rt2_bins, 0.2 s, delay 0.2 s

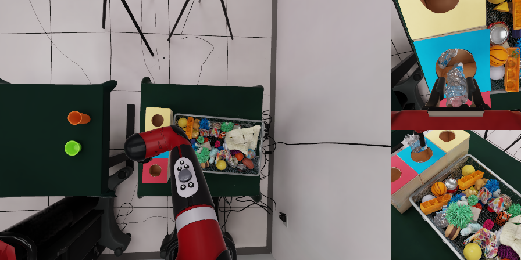R 588 211 212, -7 1 -100, -24 -97 0, 28. Camera 656 29 1036, 0 -2 -100, -2 -100 2

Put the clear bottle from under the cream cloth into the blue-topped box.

0 129 128 119 129 130 128 134
